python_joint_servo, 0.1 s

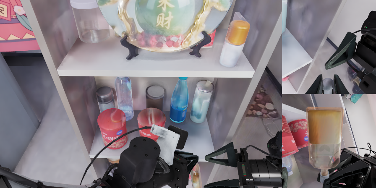R joints -16 109 58 -58 -68 87, 295 -144 148, 14 93 -35, -93 25 28, 97. L joints -39 99 35 45 15 -20, 317 -96 172, 55 -78 -32, -66 -63 41, 13. Camera 53 2 625, 74 6 -67, 6 -100 -3
right.servo_j([-0.285, 1.907, 1.008, -1.009, -1.190, 1.512])
right.gripper.move(0.097)
left.servo_j([-0.689, 1.724, 0.609, 0.785, 0.256, -0.358])
left.gripper.move(0.013)

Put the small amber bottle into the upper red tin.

right.servo_j([-0.259, 1.876, 1.013, -0.924, -1.089, 1.435])
right.gripper.move(0.098)
left.servo_j([-0.651, 1.659, 0.570, 0.746, 0.228, -0.319])
left.gripper.move(0.000)
